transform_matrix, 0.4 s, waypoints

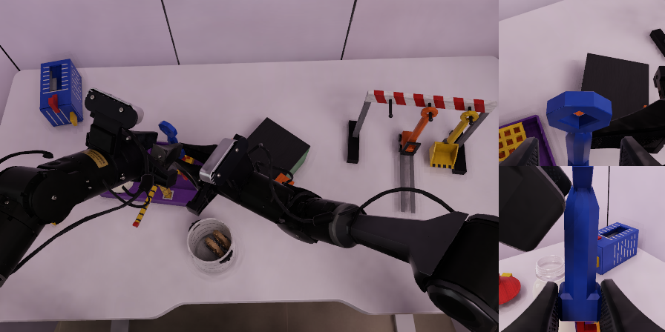R 317 130 234, 51 85 -10, 85 -52 -4, 19. L 308 149 289, 62 -45 -65, -52 -85 9, 39. Camera -6 7 850, 44 2 -90, -1 -100 -3
right matrix: 0.089 0.854 0.513 0.317 0.065 -0.519 0.852 0.130 0.994 -0.043 -0.101 0.234; gripper: 0.019
left matrix: 0.591 -0.518 0.618 0.308 -0.277 -0.850 -0.448 0.149 0.757 0.094 -0.646 0.289; gripper: 0.039

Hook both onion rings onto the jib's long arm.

right gripper: 0.000
left matrix: 0.600 -0.510 0.617 0.320 -0.284 -0.856 -0.432 0.144 0.748 0.084 -0.658 0.273; gripper: 0.040
